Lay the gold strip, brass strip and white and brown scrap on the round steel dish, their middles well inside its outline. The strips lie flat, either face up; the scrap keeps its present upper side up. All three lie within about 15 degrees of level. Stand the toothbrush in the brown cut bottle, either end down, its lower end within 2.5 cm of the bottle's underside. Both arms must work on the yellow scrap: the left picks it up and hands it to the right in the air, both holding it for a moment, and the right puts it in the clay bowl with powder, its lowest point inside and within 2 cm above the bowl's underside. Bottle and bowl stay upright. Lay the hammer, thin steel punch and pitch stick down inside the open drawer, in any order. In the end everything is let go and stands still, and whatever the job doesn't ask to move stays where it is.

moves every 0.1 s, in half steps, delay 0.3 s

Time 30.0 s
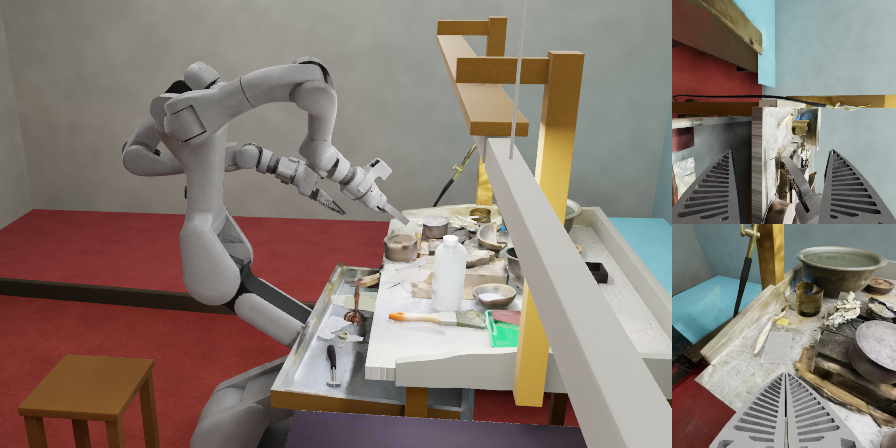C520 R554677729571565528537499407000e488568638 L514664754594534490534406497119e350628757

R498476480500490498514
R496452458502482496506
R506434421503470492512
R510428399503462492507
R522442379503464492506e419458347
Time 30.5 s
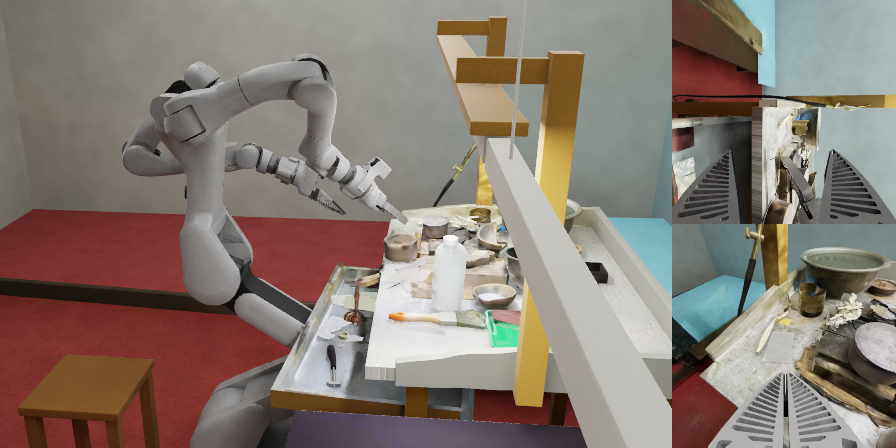C520 R553675727570565531541500409004e486565633 L514664754594534490534406497119e350628757

R530456376505464489500e415496354
R544488379505466491500
R556498392505466491500
R561516428503472492500e485570449
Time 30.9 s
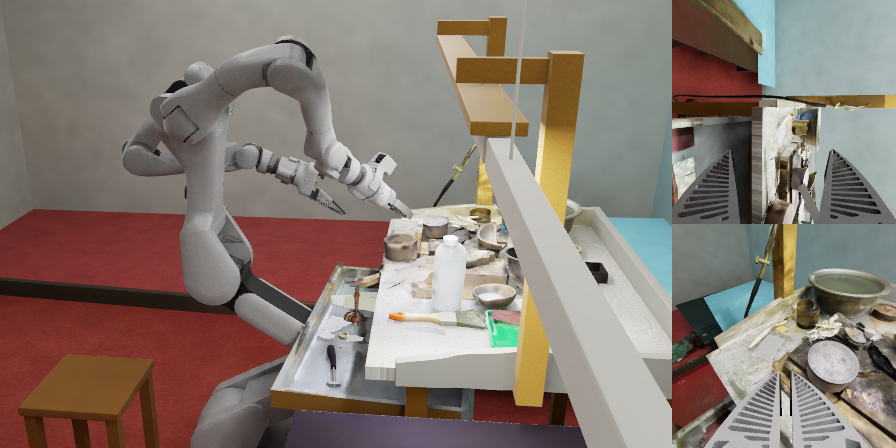C520 R554665707561561551565499424012e474554609 L514664754594534490534406497119e350628757

R560530460503480494500e509588471
R532534477502492500500
R507526485
R496512498
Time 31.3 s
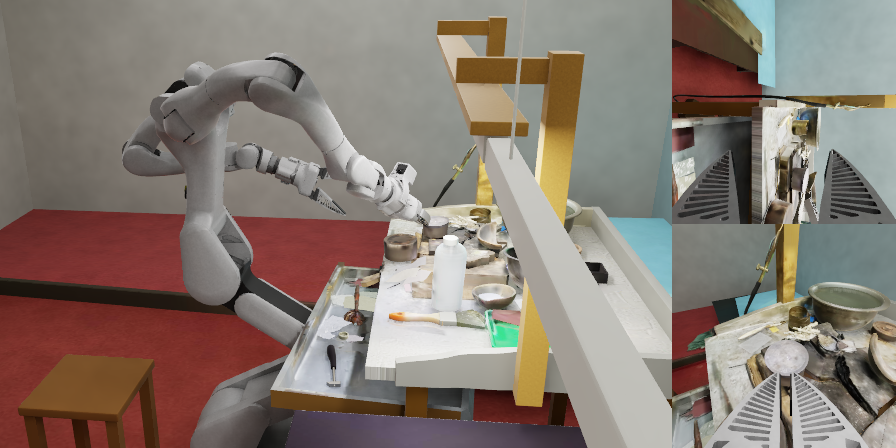C520 R565663691551555566581496441012e466561594 L514664754594534490534406497119e350628757

R498508500
R498506500
R496506500
R498504500
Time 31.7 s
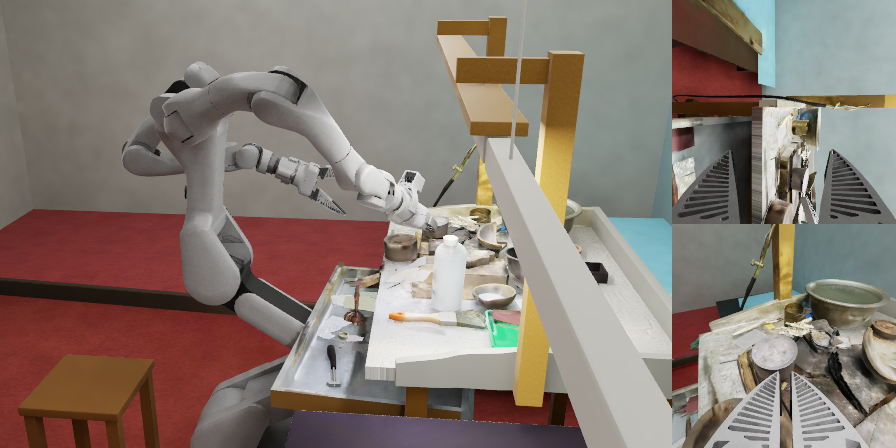C520 R567667689550555567581497442012e467567593 L514664754594534490534406497119e350628757

hold
hold
hold
hold
R503514508
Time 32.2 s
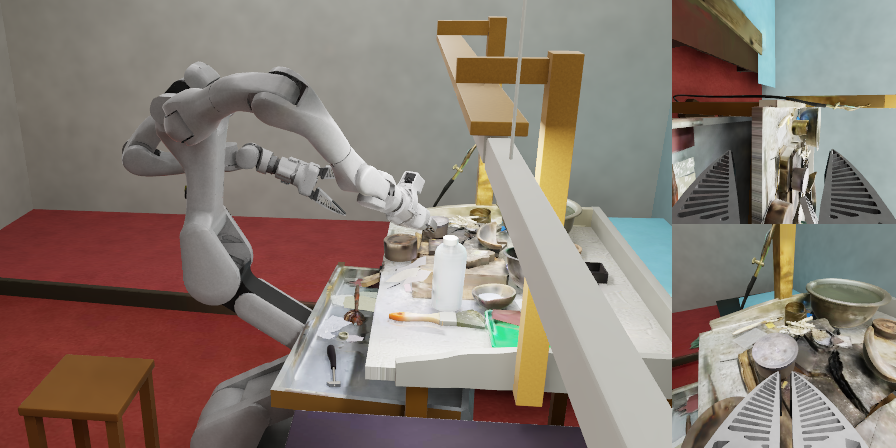C520 R567667689550555567582497442012e468568593 L514664754594534490534406497119e350628757

R507528513
R510530515
R509526513
R507516509e504528498
R505510506e497524492
R501512494
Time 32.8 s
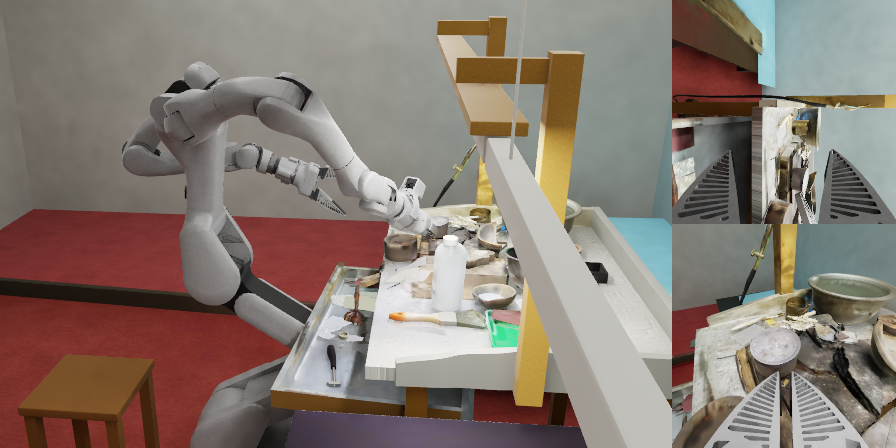C520 R568672691549555567582497443012e470571594 L514664754594534490534406497119e350628757

R500510496
R502504498
R502504498
R502504496
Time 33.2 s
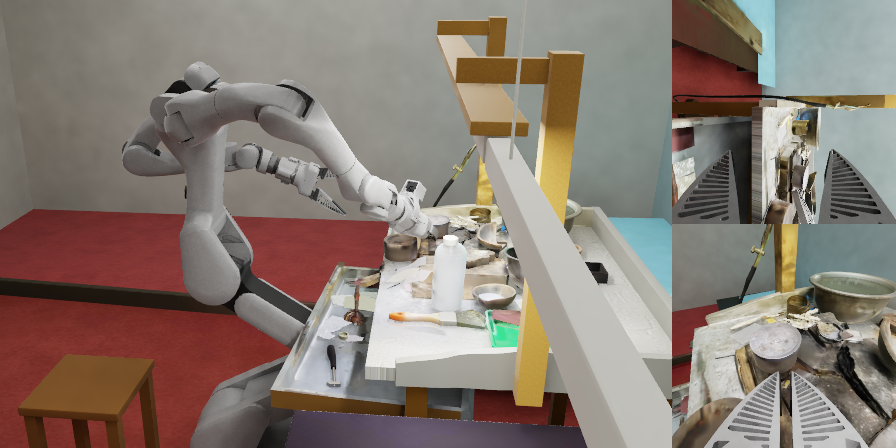C520 R569674692549555568582497443012e471574594 L514664754594534490534406497119e350628757

R502504496
R500502496
R500502496
R502504496
R502504496
R500502496498500500488
R500502496498500500488
R500504498
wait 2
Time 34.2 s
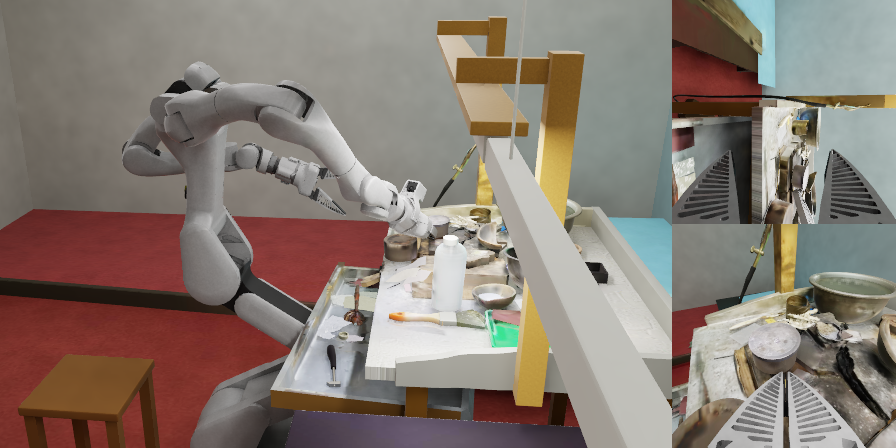C520 R569674692549555568582497443001e471575594 L514664754594534490534406497119e350628757

hold
R497492494
R495480492
R495462490
R497446492
R501440494e476478482
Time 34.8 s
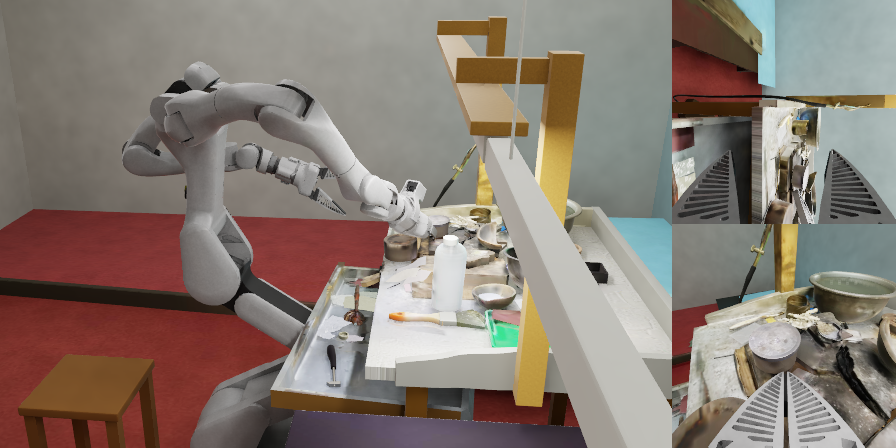C520 R568674692549555567582497443000e470574594 L514664754594534490534406497119e350628757

R504436496e476480482
R502458496
R502478500
R502490502
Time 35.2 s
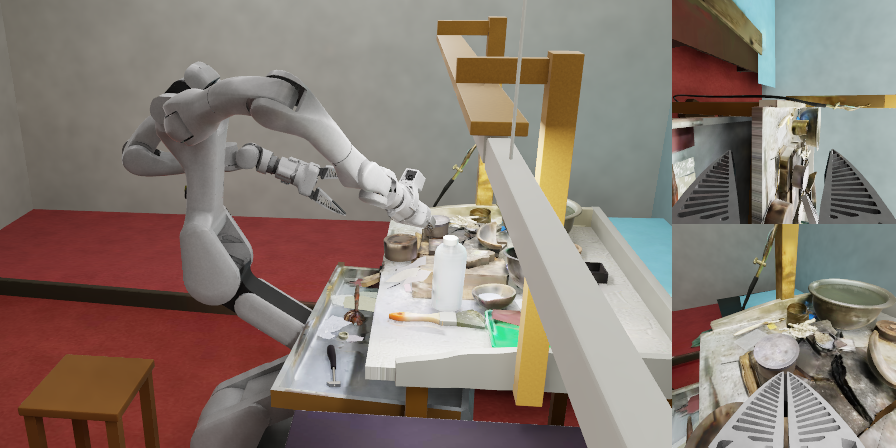C520 R567665690549556567582497443000e467570591 L514664754594534490534406497119e350628757

R502494502
R502492502
R502494502
R502496502
hold
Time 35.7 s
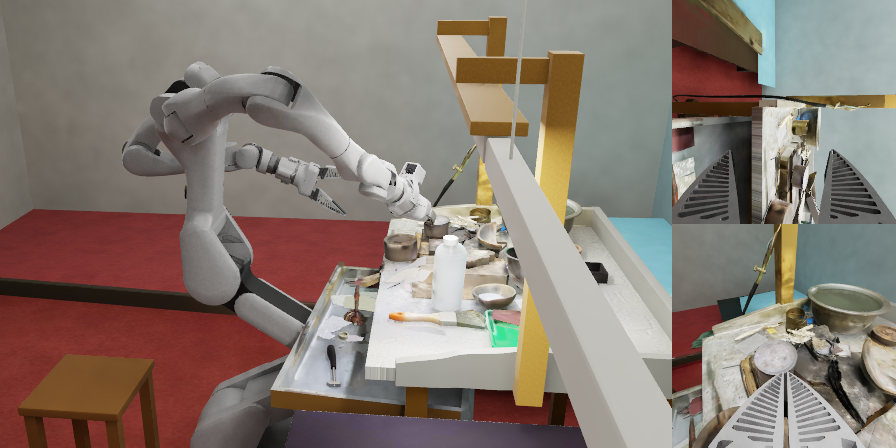C520 R567662690549556567582496443000e465568590 L514664754594534490534406497119e350628757

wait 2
R507498529504504500500
R514494559506510499500
R510502581508512499500
R509504588508512499500
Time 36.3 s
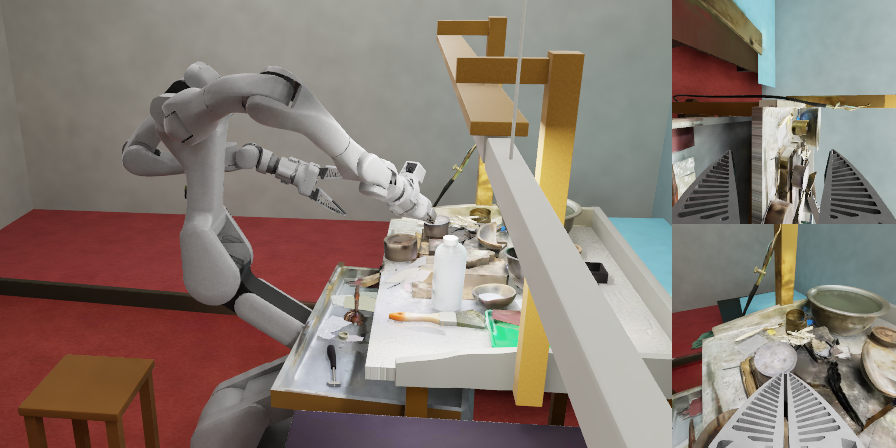C520 R568661691550555567582496442000e466568591 L514664754594534490534406497119e350628757

R502520560506508499500e526538520
R497532532e515540509
R495532507
R498516500
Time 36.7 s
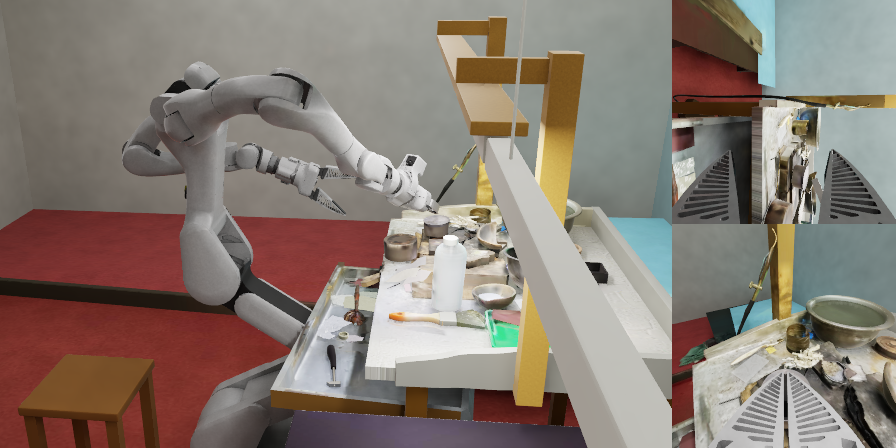C520 R572658705556551565577498436000e471570596 L514664754594534490534406497119e350628757

R500506500
R500506498
R498506498
R498506500
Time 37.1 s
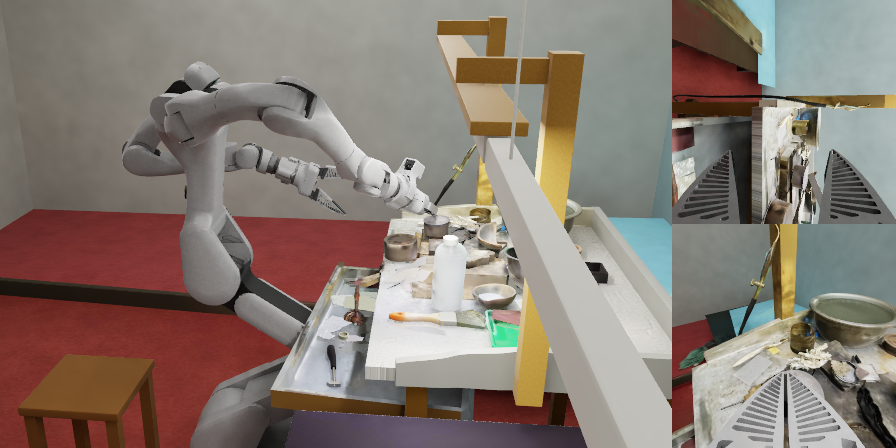C520 R572662708557550565576499435000e473574597 L514664754594534490534406497119e350628757

R500506500
hold
hold
hold
hold
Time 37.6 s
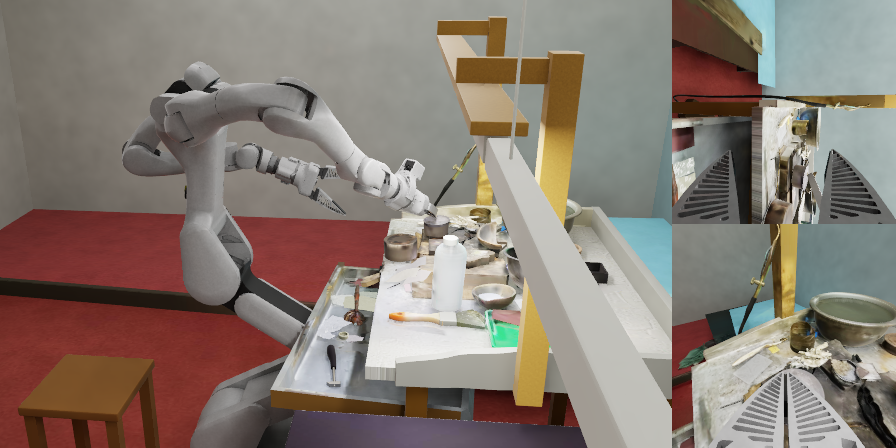C520 R572662708556550565576499435000e473575597 L514664754594534490534406497119e350628757

R500500500500500500515
R500500500500500500515
R500500500500500500512
hold
hold
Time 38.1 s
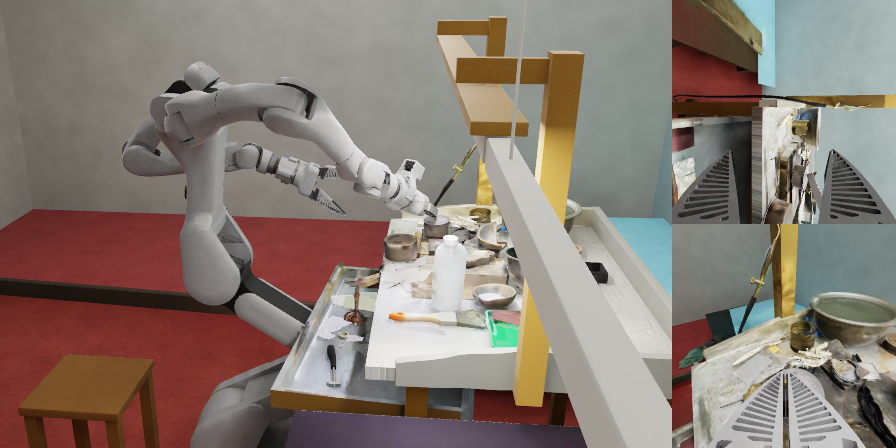C520 R572663708556550565576499435007e473575597 L514664754594534490534406497119e350628757

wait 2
R498482482496496502500
R494462464490494505500
R506470419477486510500
R509492391466478517500
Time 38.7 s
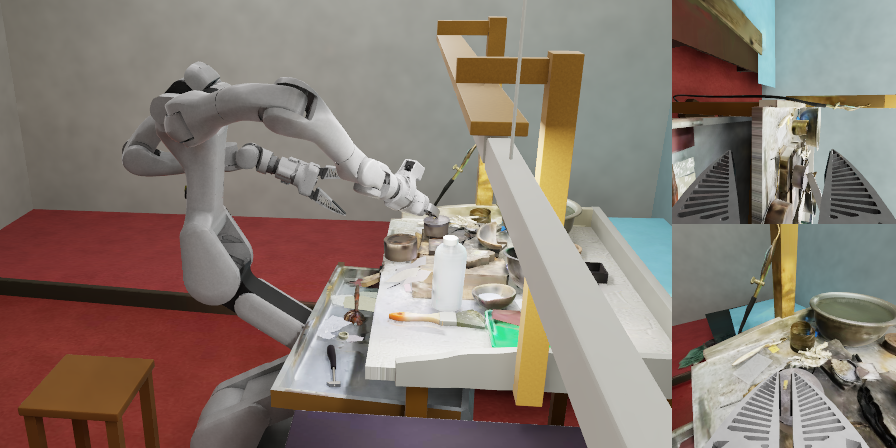C520 R571663708556551566577499436013e473574597 L514664754594534490534406497119e350628757

R519500371460476518500
R516500376459476516500e515480527
R514504376460476518500e525500532
R510512378462478520500
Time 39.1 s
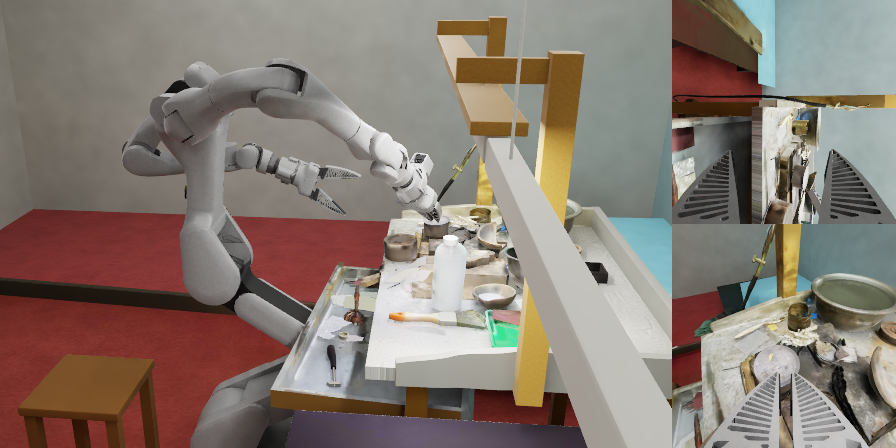C520 R570661691541567561585497447013e471565597 L514664754594534490534406497119e350628757

R507516389464478520500
R506514399468478517500
R506514417473482515500
R506512435477484512500
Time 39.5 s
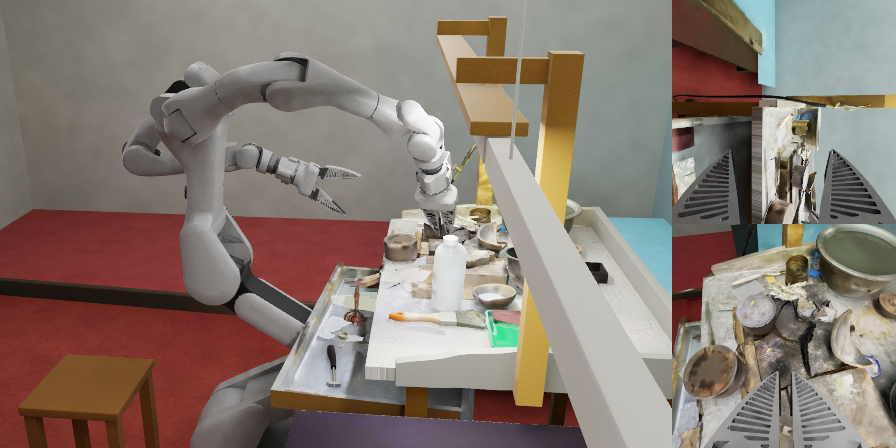C520 R572662666522587545593495464013e476564605 L514664754594534490534406497119e350628757

R501510468487490507500
R499508494
R496504500
hold
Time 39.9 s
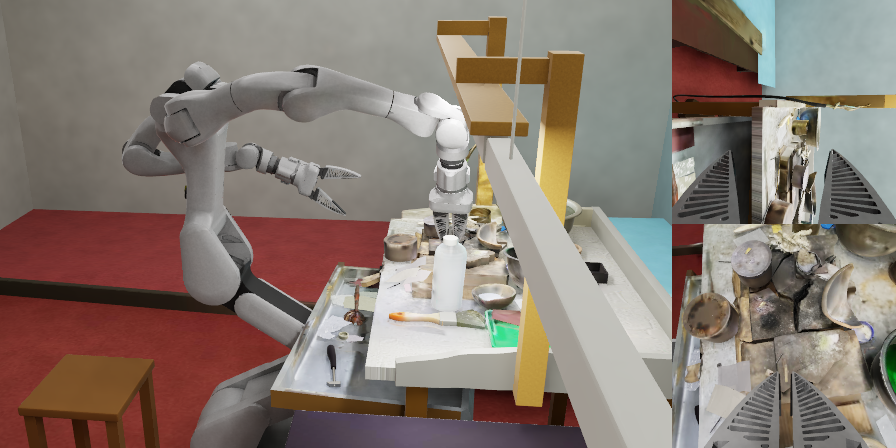C520 R573664650508595530597499475013e483570614 L514664754594534490534406497119e350628757

hold
R499514508500502500500
R502528516
R502530520502504500500
R502526520502506500500
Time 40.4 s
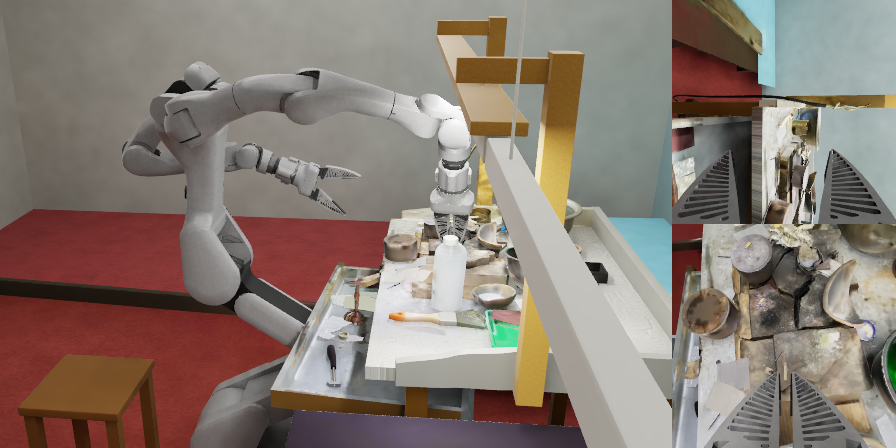C520 R573665650508595529597499476013e483571616 L514664754594534490534406497119e350628757

R501516514
R499510512
R501506510
R501506506
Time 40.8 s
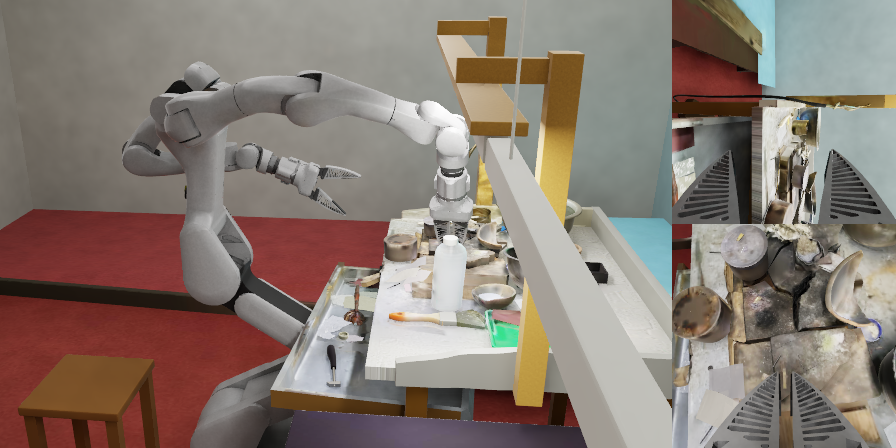C520 R574670652509595528597499474013e484573616 L514664754594534490534406497119e350628757

R499504506
R499504506
R499504506
R499504506
